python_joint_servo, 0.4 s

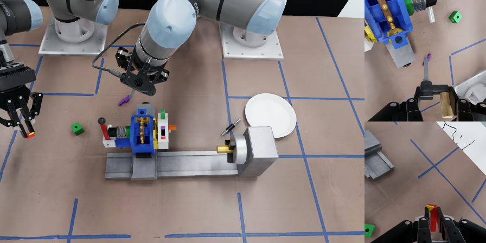R joints 68 -91 131 -162 -67 -67, 560 -341 186, 58 18 -80, 67 -66 34, 16. L joints -114 -106 -89 -86 65 -4, 406 -72 228, -33 -32 -89, -23 -89 40, 45. Camera 869 17 792, -49 6 -87, 2 100 5
right.servo_j([1.195, -1.586, 2.284, -2.825, -1.173, -1.166])
right.gripper.move(0.016)
left.servo_j([-1.983, -1.852, -1.555, -1.497, 1.138, -0.069])
left.gripper.move(0.045)

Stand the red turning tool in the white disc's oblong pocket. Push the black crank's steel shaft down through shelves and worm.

right.servo_j([1.233, -1.637, 2.335, -2.942, -1.198, -0.839])
right.gripper.move(0.000)
left.servo_j([-1.956, -1.950, -1.368, -1.687, 1.132, -0.268])
left.gripper.move(0.004)
